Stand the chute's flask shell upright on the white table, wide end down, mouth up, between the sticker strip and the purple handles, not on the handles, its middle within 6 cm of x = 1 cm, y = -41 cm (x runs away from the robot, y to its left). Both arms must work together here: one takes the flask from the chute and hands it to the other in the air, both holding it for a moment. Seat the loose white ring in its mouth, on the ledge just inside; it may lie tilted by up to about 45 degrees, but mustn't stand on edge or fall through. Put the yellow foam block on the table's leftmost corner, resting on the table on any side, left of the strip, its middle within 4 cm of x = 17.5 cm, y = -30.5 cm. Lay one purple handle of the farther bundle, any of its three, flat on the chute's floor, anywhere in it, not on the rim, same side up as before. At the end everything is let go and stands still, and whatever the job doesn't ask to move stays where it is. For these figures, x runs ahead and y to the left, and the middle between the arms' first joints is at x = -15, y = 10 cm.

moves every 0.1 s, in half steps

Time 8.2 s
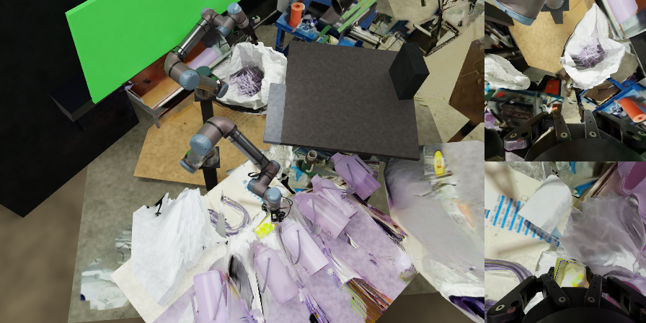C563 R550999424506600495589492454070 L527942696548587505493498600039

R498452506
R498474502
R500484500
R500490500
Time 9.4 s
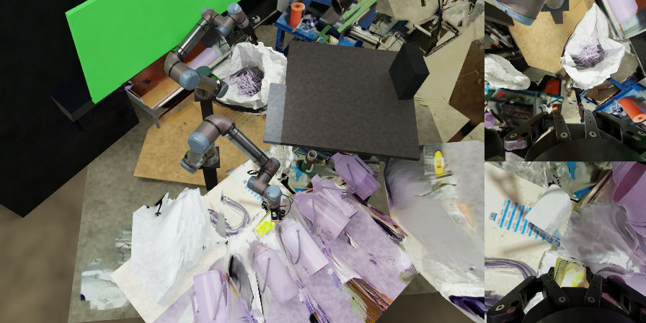C563 R549999425506600495589492454070 L527942696548587505493498600039

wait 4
R496496508
R481484528500500496490
R459466561502502492490
R432448599504502488490
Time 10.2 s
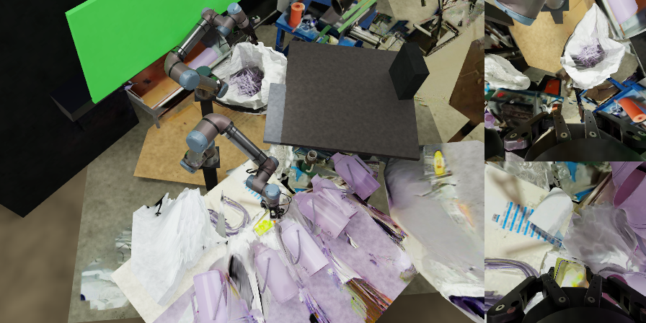C563 R547999428508600495588491454070 L527942696548587505493498600039

R403436636508504484490
R373434667510504482490
R350442691512504478490
R377460655510502484490
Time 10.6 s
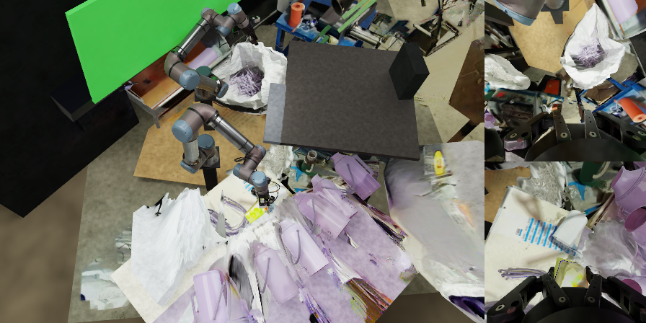C563 R534999446515599498586486452070 L527942696548587505493498600039

R367478663510502482490
R359498669512502482490
R346518679512502480490
R340538681514502478490
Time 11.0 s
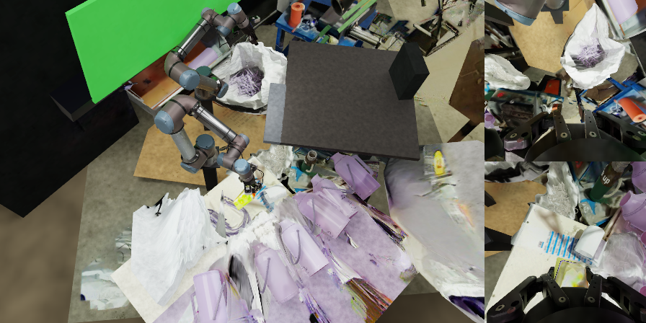C563 R517999466523597502585481450070 L527942696548587505493498600039

R347556671514502478490
R365568651514502482490
R390568622512502484490
R420558590508500488490
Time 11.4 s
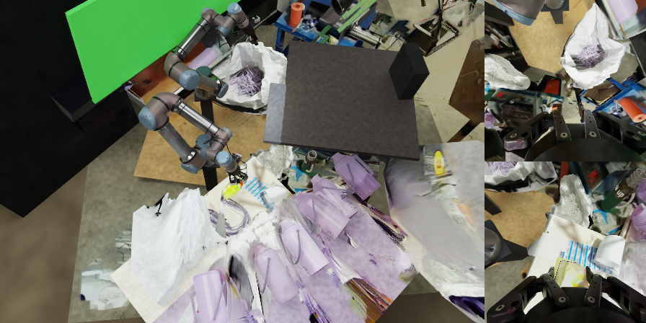C563 R502999483530595507583477448070 L527942696548587505493498600039

R449540557506500492490
R471526533
R486514518
R494508508
